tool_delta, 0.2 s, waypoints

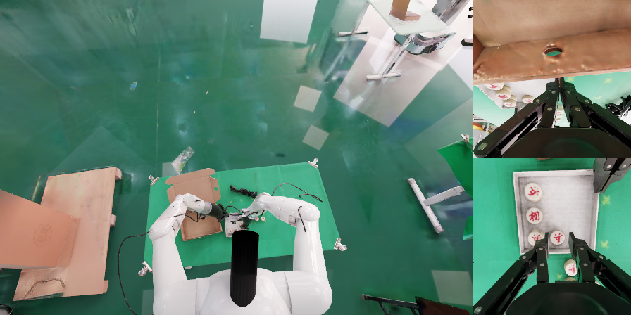R 6 1401 295, -25 97 -3, -9 0 100, 31. L -82 1417 350, 45 89 5, -9 0 100, 2. Camera 1442, -2 88 48, 100 2 0

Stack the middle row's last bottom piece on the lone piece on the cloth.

R496500514500500500499 L501500500501500501498
